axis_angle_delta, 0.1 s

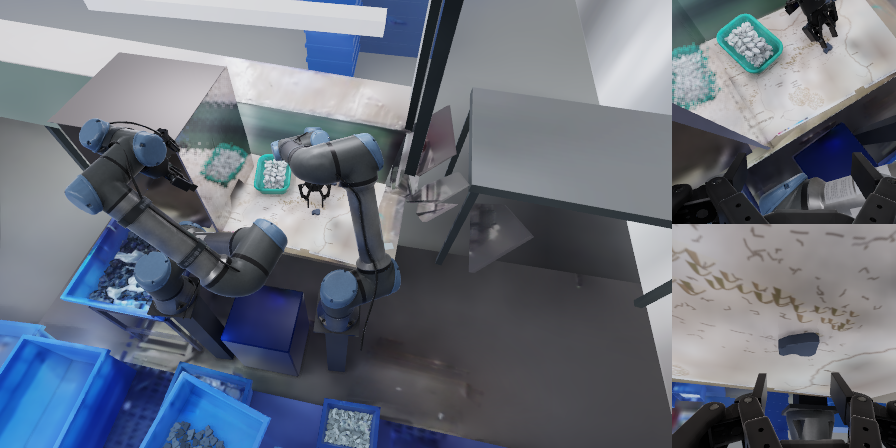R 440 -163 48, -70 -9 -71, 16 -99 -3, 56. L 221 192 415, 35 -29 -89, -63 -78 1, 87. Camera -462 -342 1250, 56 6 -83, 10 -99 0

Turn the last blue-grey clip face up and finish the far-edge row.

right position: 0.1 0.1 -1.8; rotation: 0.39 -0.75 -0.53 0.1
left position: 0.0 0.0 0.0; gripper: 8.8
